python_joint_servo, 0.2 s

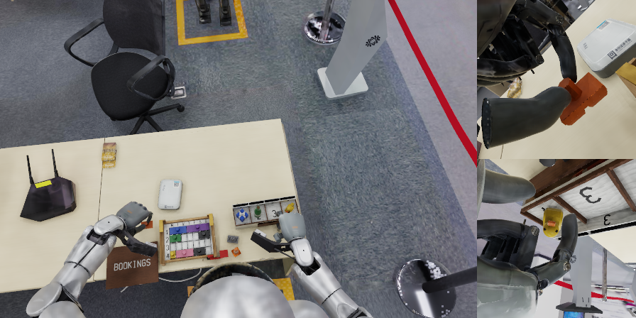R joints -6 -12 33 -83 72 -4 24, 395 -162 79, 21 8 -97, 92 33 23, 32, tips -52 145 34, -14 181 84, -19 120 31, -40 123 35, -59 115 34. L joints -39 45 -60 -68 -41 -5 -21, 425 329 84, 11 5 -99, -75 66 -5, 11, tips 45 -121 80, 40 -141 116, 16 -111 61, -1 -116 67, -23 -112 66. Camera 35 -6 1305, 46 -1 -89, -6 -100 -2
right.servo_j([-0.111, -0.208, 0.581, -1.455, 1.260, -0.076, 0.419])
right.gripper.move(0.032)
right.move_thumb(-0.052, 0.145, 0.034)
right.move_index(-0.014, 0.181, 0.084)
right.move_middle(-0.019, 0.120, 0.031)
right.move_ring(-0.040, 0.123, 0.035)
right.move_little(-0.059, 0.115, 0.034)
left.servo_j([-0.684, 0.781, -1.043, -1.179, -0.710, -0.094, -0.362])
left.gripper.move(0.011)
left.move_thumb(0.045, -0.121, 0.080)
left.move_index(0.040, -0.141, 0.116)
left.move_middle(0.016, -0.111, 0.061)
left.move_ring(-0.001, -0.116, 0.067)
left.move_little(-0.023, -0.112, 0.066)

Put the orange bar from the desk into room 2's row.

right.gripper.move(0.033)
right.move_thumb(-0.051, 0.146, 0.034)
left.servo_j([-0.654, 0.775, -1.047, -1.316, -0.704, -0.154, -0.249])
left.gripper.move(0.007)
